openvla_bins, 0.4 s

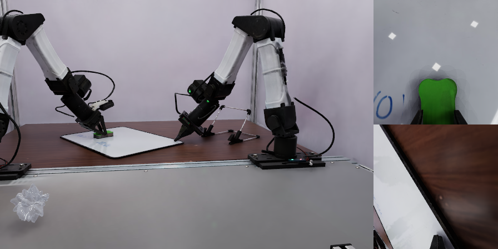R -35 50 1116, -68 70 22, 73 68 8, 0. L -326 27 1177, 46 68 57, 70 12 -71, 29. Camera 270, 0 -98 -18

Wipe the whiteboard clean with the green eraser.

128 128 128 128 128 128 0 97 122 161 128 128 127 0
